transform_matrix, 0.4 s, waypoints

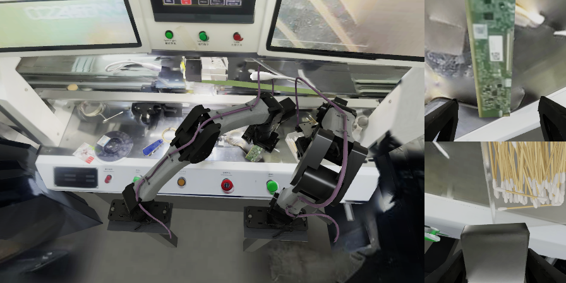R 209 -339 87, -1 1 -100, 26 -97 -1, 47. L 262 -178 44, 0 -2 -100, -52 -86 2, 66. Camera -178 -31 857, 48 3 -87, 5 -100 -1
right matrix: 0.967 0.255 -0.008 0.209 0.255 -0.967 0.007 -0.339 -0.006 -0.009 -1.000 0.087; gripper: 0.047
left matrix: 0.856 -0.517 -0.001 0.262 -0.517 -0.856 -0.025 -0.178 0.011 0.022 -1.000 0.044; gripper: 0.066

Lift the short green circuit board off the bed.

right matrix: 0.968 0.252 -0.008 0.208 0.252 -0.968 0.002 -0.338 -0.007 -0.004 -1.000 0.087; gripper: 0.036
left matrix: 0.865 -0.502 -0.010 0.262 -0.502 -0.865 0.007 -0.174 -0.012 -0.001 -1.000 0.020
